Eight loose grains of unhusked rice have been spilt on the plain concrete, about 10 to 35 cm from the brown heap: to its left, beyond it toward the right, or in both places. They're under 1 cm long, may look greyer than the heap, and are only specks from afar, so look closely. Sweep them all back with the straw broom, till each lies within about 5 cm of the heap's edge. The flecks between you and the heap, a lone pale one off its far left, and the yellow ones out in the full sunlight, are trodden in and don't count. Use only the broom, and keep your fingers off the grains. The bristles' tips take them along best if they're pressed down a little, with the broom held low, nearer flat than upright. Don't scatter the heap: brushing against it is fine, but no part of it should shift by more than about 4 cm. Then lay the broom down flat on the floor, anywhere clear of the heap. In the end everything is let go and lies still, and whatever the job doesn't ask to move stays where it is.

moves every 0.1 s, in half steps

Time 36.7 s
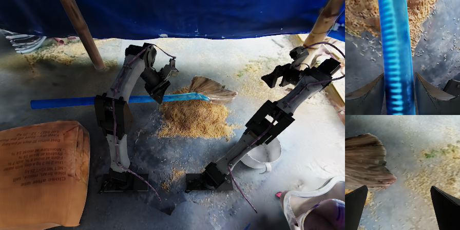C558 R606648397456522587590509543087 L487669377546588495543473414038

L460462456510498510490
L465460463514496500490
L469456471519494491490
L474450478525492480490
L484440487531492468490
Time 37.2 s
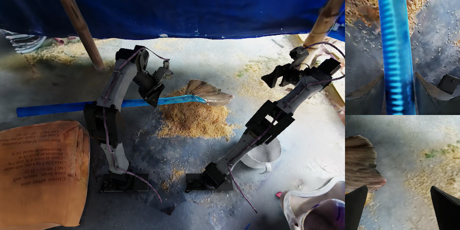C558 R606648397456522587590509543087 L482665370550587500544474414038

L490436490533492466490
L494434489531496468490
L498440490526498475490
L501448492523500482490
L502458498520500486490
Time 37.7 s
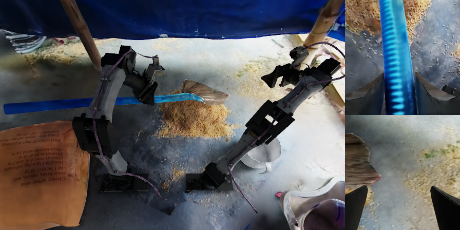C558 R606648397456522587590509543087 L480659369561579510545476414038

L504462499518502489490
L504464499519502491490
L506464499519502493490
L504464499519502493490
L504464497519502493490
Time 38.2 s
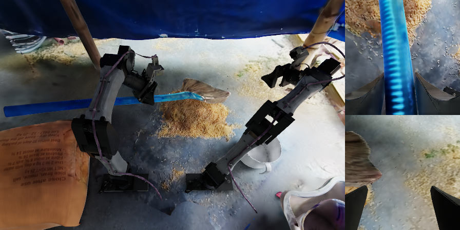C558 R606648397456522587590509543087 L480657369562577513545478413038

L504468497515502493490
L504480499509502494490
L502494502
L501500504
L499502504
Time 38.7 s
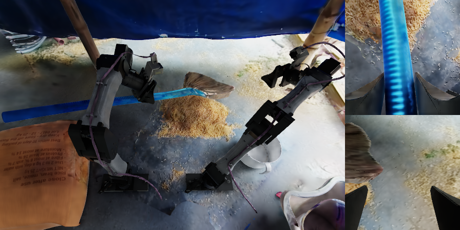C558 R606648397456522587590509543087 L481654368565574516543481412038

L498502502
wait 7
L510504509
L519506517
L544510529500502498490
L563518538
L558516531494502499490
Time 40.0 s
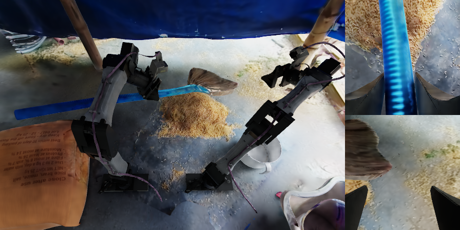C558 R606648397456522587590509543087 L487655373566573517541484410038

L560512532492500499490
L564506542498500498490
L576504552
L557504535
L556506533496498499490
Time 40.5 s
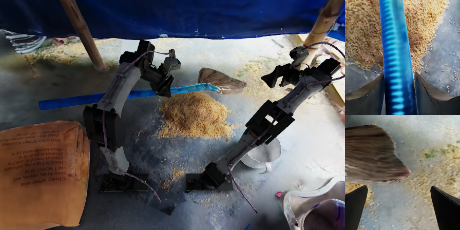C558 R606648397456522587590509543087 L499659381568572514538482409038

L562504542500498498490
L576504554
L559504537500500498490
L559506535
L564504542500498498490
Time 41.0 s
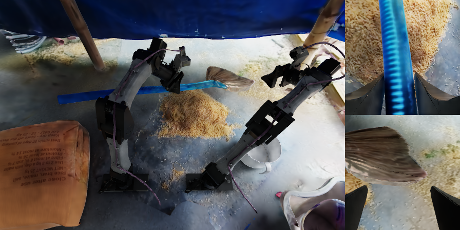C558 R606648397456522587590509543087 L509661387569571513537481409038

L578504552502500498490
L561504536
L559514535
L560520541500500500490
L558518541
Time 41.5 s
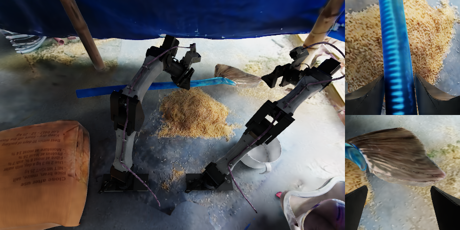C558 R606648397456522587590509543087 L522664397571570512535480408038

L550534532498500502490
L543544525497498507490
L531548517497498509490
L520550509496498513490
L505536495496498513490
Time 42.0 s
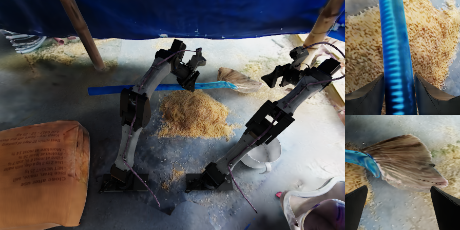C558 R606648397456522587590509543087 L527673400569572508534478408038

L495530485496498515490
L484522468495500517490
L474516454493500519490
L468498443495500519490
L467482437497500517490
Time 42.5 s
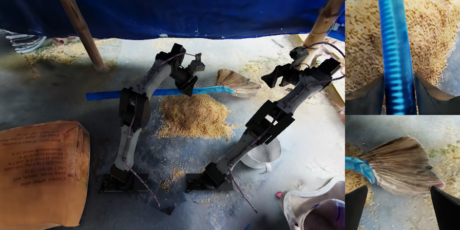C558 R606648397456522587590509543087 L524677394565576504534476409038

L467474435499498516490
L468476434497498517490
L468482434497498517490
L467488437495500519490
L467490435495500519490
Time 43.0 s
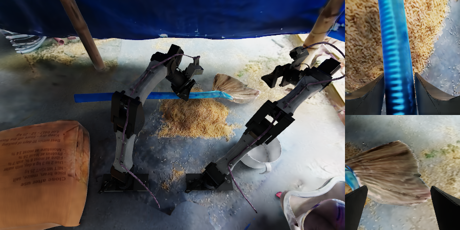C558 R606648397456522587590509543087 L519672384561579501534475409038

L468490434495500519490
L470490432495500519490
L470492430495500519490
L470492432495500519490
L468494430495500519490
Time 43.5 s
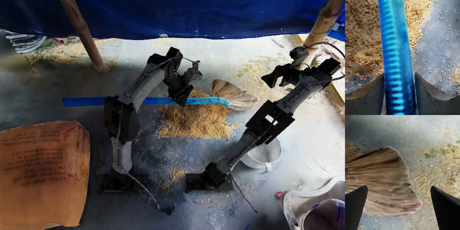C558 R606648397456522587590509543087 L514669373556583498534475409038

L464494433495498519490
L462496433493498519490
L461494436494498521490
L459496438494498521490
L457498436494500521490
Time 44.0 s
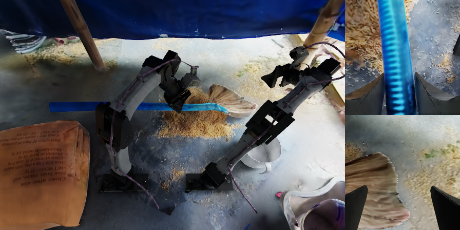C558 R606648397456522587590509543087 L509666362551586495535474410038

L455498437494500521490
L455498441495498519490
L458496444498498514490
L461492452503496506490
L467488459506494497490
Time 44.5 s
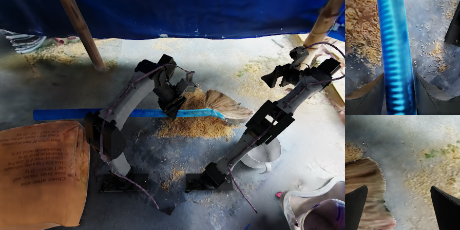C558 R606648397456522587590509543087 L503663352549587494535474410038

L475480470511492484490
L482472479513490471490
L485466482513490469490
L488464480511490472490
L495468485508494478490
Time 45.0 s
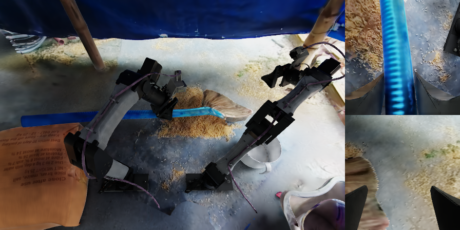C558 R606648397456522587590509543087 L500657350564577507535479409038

L502470486507496483490
L502480487502498489490
L500492490
L499498494
L499500494
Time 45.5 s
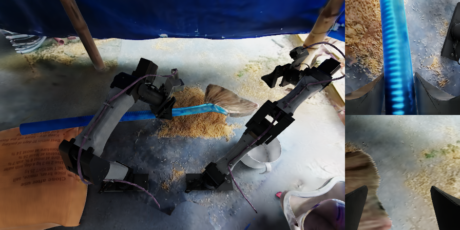C558 R606648397456522587590509543087 L500655349568573509534479408038

L499498494
L499498494
L499496496
L500496498
hold
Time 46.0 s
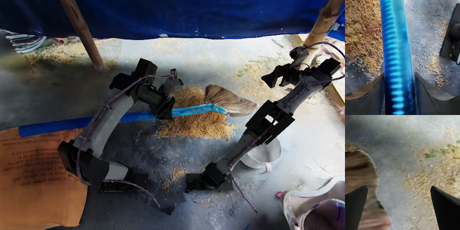C558 R606648397456522587590509543087 L500654348568572509535478409038

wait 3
L504502511
L508504525
L517508550502498500490
L525514575
L520510572
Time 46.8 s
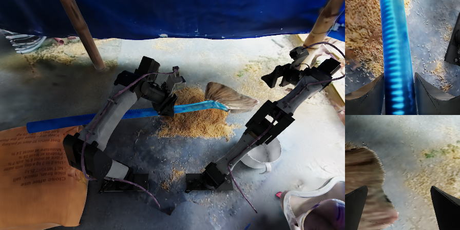C558 R606648397456522587590509543087 L502656355569572510536478409038

L521506574502498498490
L524502579
L530500594505498495490
L524502571
L524506569
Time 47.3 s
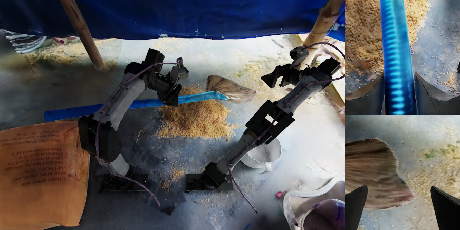C558 R606648397456522587590509543087 L506659368569571512537478410038

L525504575504500497490
L530504592505498495490
L522506571
L522508569
L525506575
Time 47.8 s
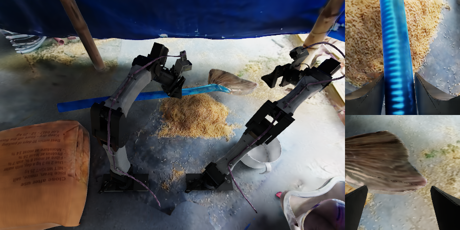C558 R606648397456522587590509543087 L511661381570570513538479410038

L530508590502498498490
L519510566
L517524562
L519530566
L519526562
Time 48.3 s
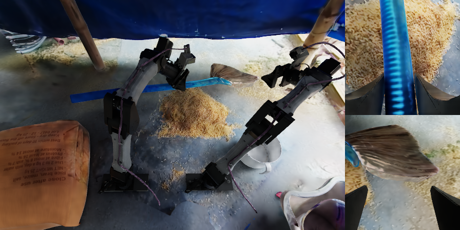C558 R606648397456522587590509543087 L516665395571569514539479410038

L514542548496498503490
L511550541495500505490
L507550529495500509490
L503550516494500511490
L493536497494500515490
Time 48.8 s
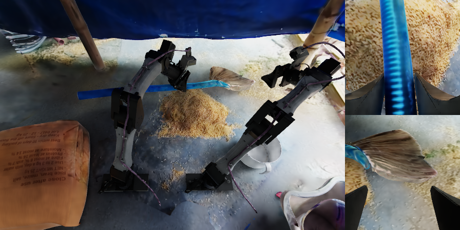C558 R606648397456522587590509543087 L517672399569572511539476411038

L487528486494502515490
L479520471493500517490
L473512460493500519490
L469504447491500520490
L468492441493500519490
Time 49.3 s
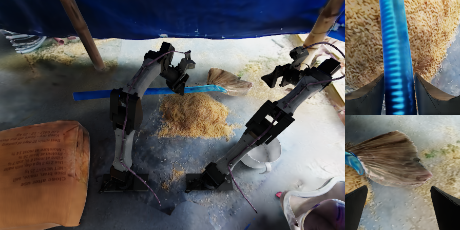C558 R606648397456522587590509543087 L514674394565576507540474412038

L469490438495500519490
L469492436493500519490
L467496437491500520490
L467500439492500522490
L467500439492500522490
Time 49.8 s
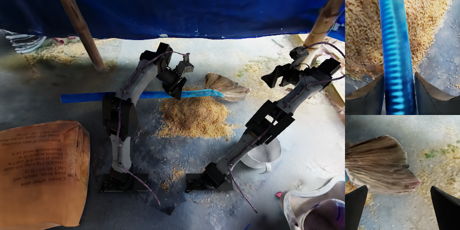C558 R606648397456522587590509543087 L509669384561579505541474413038

L467500439492500522490
L467500439492502522490
L465500437492502522490
L467502437490502522490
L467502437490500522490
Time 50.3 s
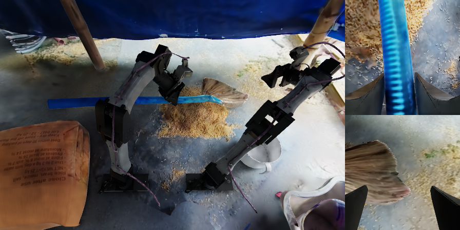C558 R606648397456522587590509543087 L504666372555583500542473413038

L467502439492500522490
L467502437490500522490
L465500437490500522490
L465500437488500522490
L468500441489500520490
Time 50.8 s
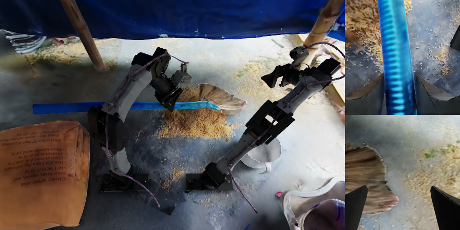C558 R606648397456522587590509543087 L500662361550587496542472414038

L468500443493498515490
L471498450497496507490
L474492456502492498490
L480484469508490486490
L486476476512488476490
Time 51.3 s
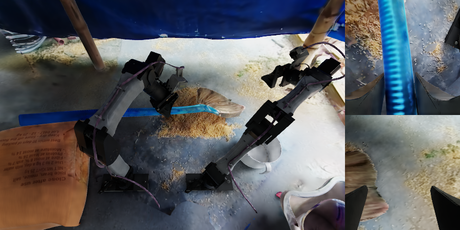C558 R606648397456522587590509543087 L497658354554584502543475413038

L487470482513490471490
L489468482512492474490
L496472487509496480490
L502474489507498485490
L503486491500500490490
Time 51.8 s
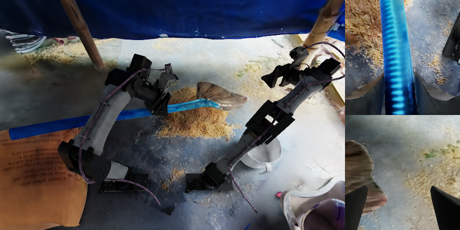C558 R606648397456522587590509543087 L495652351566574513543477413038

L501496496
hold
hold
hold
hold
hold
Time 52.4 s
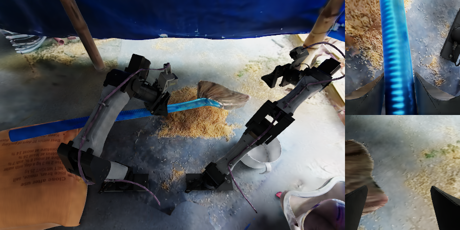C558 R606648397456522587590509543087 L495651351567573513543476413038

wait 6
L496504511
L492506522
L482508548500498502490
L475506569
L472498584510502500490
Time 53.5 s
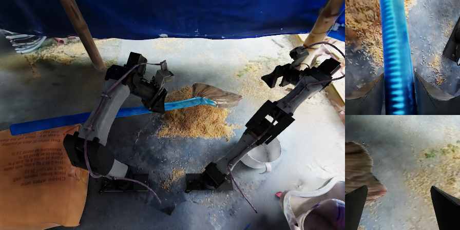C558 R606648397456522587590509543087 L491655358566575511547471417038

L470492588514504498490
L475488579513506496490
L479496577512506498490
L479504579510506498490
L486502559508506499490
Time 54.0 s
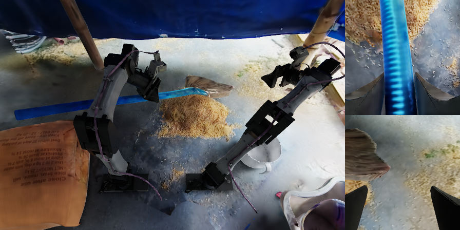C558 R606648397456522587590509543087 L484658373565575513549472417038

L488514547506508501490
L493522540505508503490
L497530531503508506490
L497534521499506508490
L495526505500506510490
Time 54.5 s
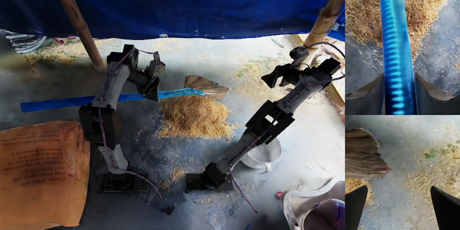C558 R606648397456522587590509543087 L483664378564576511547471417038

L490524491496506513490
L486518478494506515490
L480514465491504516490
L478508457491504518490
L478500453493504517490
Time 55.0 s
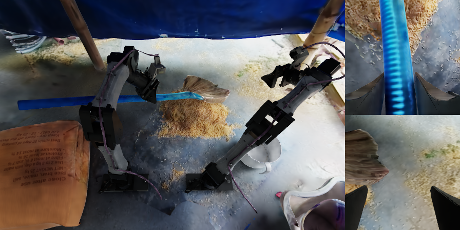C558 R606648397456522587590509543087 L481665375561579507547471417038

L475490449496504515490
L475484449500502512490
L476476455505500505490
L475470460510498498490
L478460467515496491490
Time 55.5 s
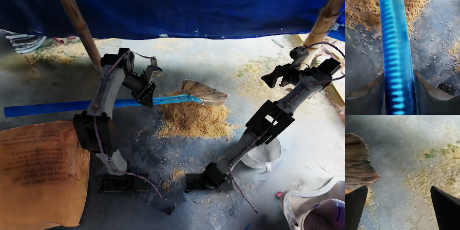C558 R606648397456522587590509543087 L478661367561579508547471417038

L485452474520496484490
L492456479518500485490
L502460486516502485490
L509470490512506488490
L509478490509506492490
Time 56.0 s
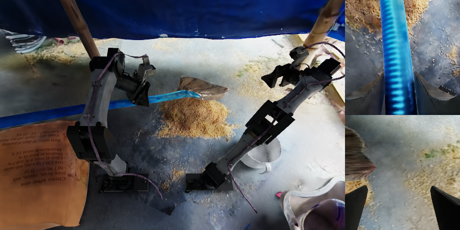C558 R606648397456522587590509543087 L475655365566574515548474416038

L507484491507506495490
L507484491508504497490
L507484491508504497490
L507486491508504497490
L507488493506504497490
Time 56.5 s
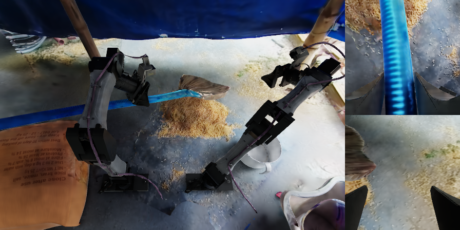C558 R606648397456522587590509543087 L476654365566573516547476415038

L505492495
L504498499
hold
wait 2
L500502512502498500490
L500504524
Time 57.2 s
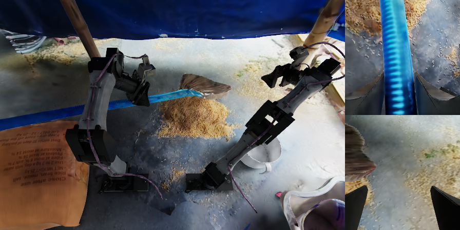C558 R606648397456522587590509543087 L476653365567572516546477414038

L499510553506494499490
L499516577508490499490
L501516567504490497490
L499518567500488498490
L499514577502486498490
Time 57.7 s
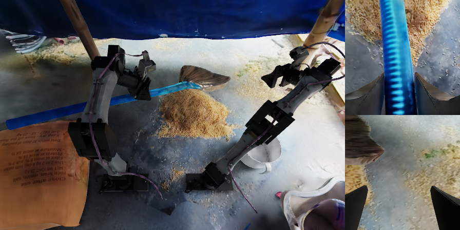C558 R606648397456522587590509543087 L476656376567570524549482414038

L498516598506486497490
L497518600506484497490
L496518598506484499490
L494514598508482499490
L494508572504484499490
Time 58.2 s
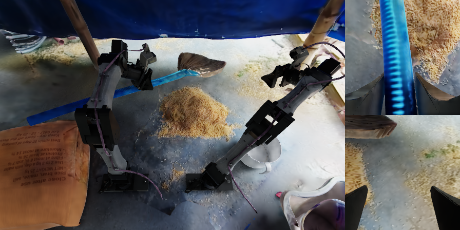C558 R606648397456522587590509543087 L477659392568566532553486416038

L492514570504482501490
L489520581506480501490
L486528598508478501490
L482542594504476501490
L478546595504472501490
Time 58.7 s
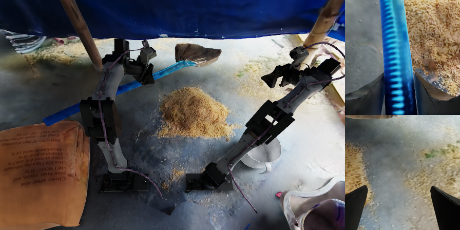C558 R606648397456522587590509543087 L477663408566561543560491420038

L475546593506470501490
L472554588502468502490
L469570580498468500490
L465584581496464501490
L467572556492470503490
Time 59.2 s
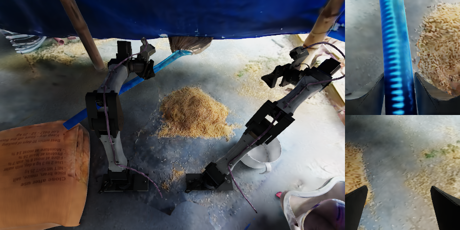C558 R606648397456522587590509543087 L475670424562555556569497427038

L463568559492468503490
L463562569498468502490
L460566586504464501490
L462558561498470502490
L460564562496466503490
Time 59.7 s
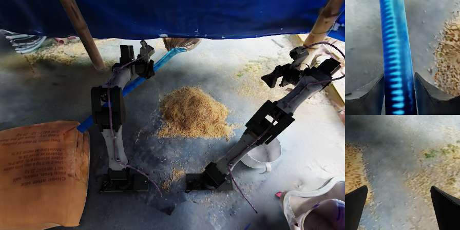C558 R606648397456522587590509543087 L473678435556553564576497435038

L459564570500464502490
L457566582505462503490
L454578575502460502490
L453584571504458501490
L458560554504462501490
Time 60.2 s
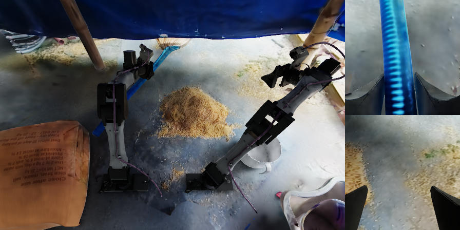C558 R606648397456522587590509543087 L469690447548548573584499445038

L460568527500464502490
L461580511500464502490
L465570508498468502490
L464576500494468503490
L465572498496470503490
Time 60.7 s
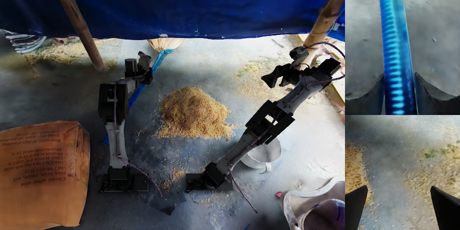C558 R606648397456522587590509543087 L466700446541546578589499454038

L465564500499472504490
L469558499497474505490
L470552503497476507490
L473546507497476507490
L473540509499478506490
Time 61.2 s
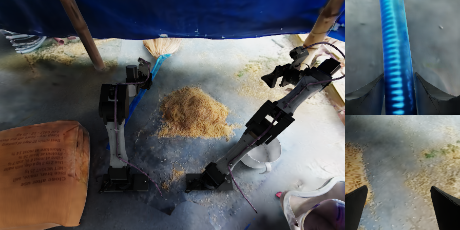C558 R606648397456522587590509543087 L465707443538548579591498458038

L475532510499478506490
L477532510499480506490
L477532508497480507490
L479536508497482507490
L479534508497482507490
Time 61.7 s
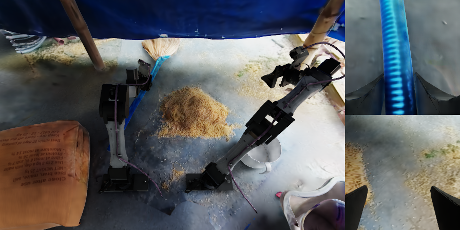C558 R606648397456522587590509543087 L464709443536549579591498459038

L479534508497482507490
L479528510497482507490
L479526510499482506490
L479526510499482506490
L479526510499482506490
L480526512499482506490
L480526512499482506490
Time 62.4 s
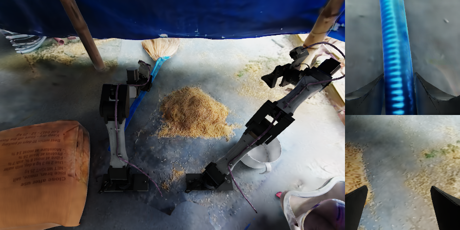C558 R606648397456522587590509543087 L464710443536549580591499460038

L479522508497484505490
L479514508497484505490
L481508505499486504490
L481506505499488504490
L484506503498492502490
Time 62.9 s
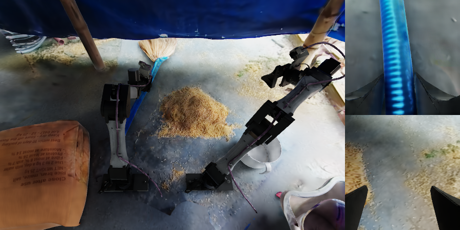C558 R606648397456522587590509543087 L463712444531550581593500464038

L488506502
L494506501
L498504500
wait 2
L498502500500500500528
L498502500500500500528
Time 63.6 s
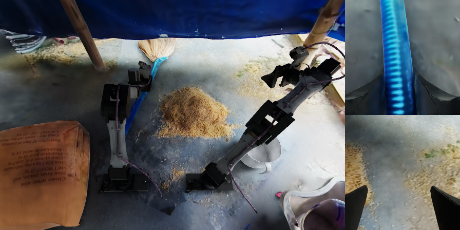C558 R606648397456522587590509543087 L462713444529550582594501466052

L500502500500500500524
L504504497
L506504497
L504504497
L504504497
L504494497
L504486497
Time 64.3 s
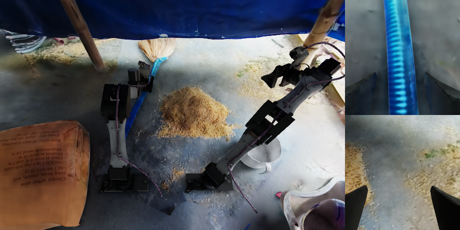C558 R606648397456522587590509543087 L462713444528550582594501467065

L504462497498502500508
L501436496500502500508
L498404486504502499510
L495370481508502499506
L491338473514502500507
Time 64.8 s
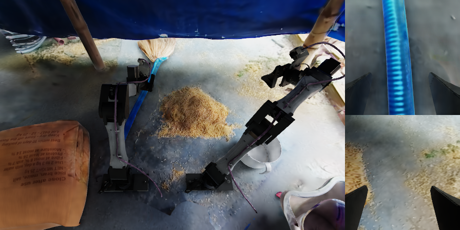C558 R606648397456522587590509543087 L462709441529556578594499466077

L486328466514502500500
L483338460512502500506
L484358454510502500500
L488386466510502500500
L492404475513502502500
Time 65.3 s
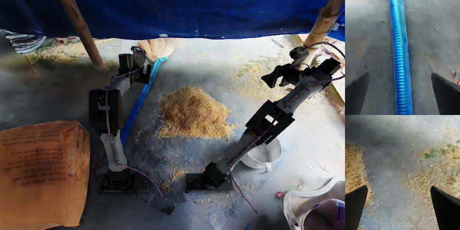C558 R606648397456522587590509543087 L459683434529553580594498467085

L495430485511502502500
L494448491509502503500
L495454495509502503500
L495452497511502502500
L495452497511502502500
